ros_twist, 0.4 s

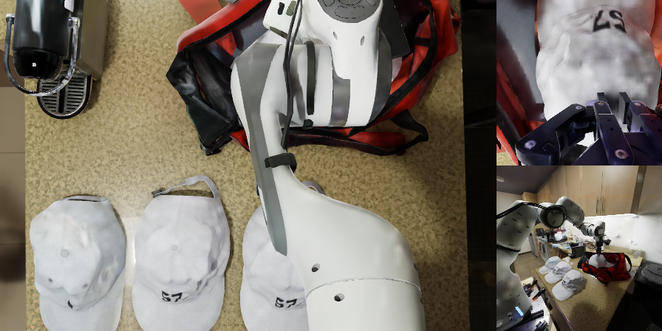R 709 -104 175, 0 0 -100, -95 -30 0, 17. Camera 510 9 1155, 3 0 -100, -2 -100 0

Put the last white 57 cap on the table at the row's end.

twist: {linear: {x: 0.000, y: 0.000, z: 0.175}, angular: {x: 0.00, y: 0.00, z: 0.00}}
gripper: {position: 0.000}
